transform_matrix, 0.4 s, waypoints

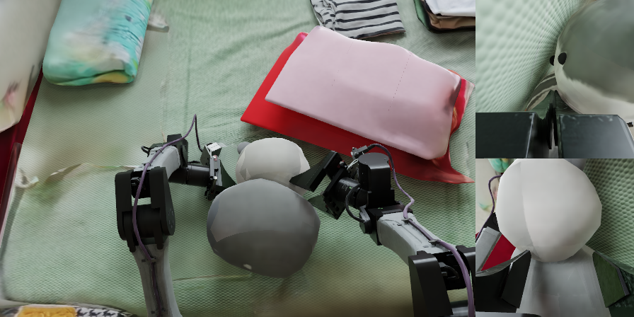R 374 -40 103, 55 68 -49, -21 -46 -86, 87. L 396 124 35, 4 -91 -41, 31 -38 87, 0. Camera 0 -3 960, 47 13 -87, 6 -99 -12
right matrix: 0.810 -0.212 0.547 0.374 -0.577 -0.459 0.676 -0.040 0.108 -0.863 -0.494 0.103; gripper: 0.087
left matrix: 0.949 0.314 0.037 0.396 0.162 -0.380 -0.911 0.124 -0.272 0.870 -0.411 0.035; gripper: 0.000

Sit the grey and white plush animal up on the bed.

right matrix: 0.854 -0.187 0.486 0.363 -0.516 -0.433 0.739 -0.022 0.072 -0.882 -0.466 0.106
left matrix: 0.952 0.304 0.028 0.390 0.122 -0.295 -0.948 0.103 -0.280 0.906 -0.318 0.066
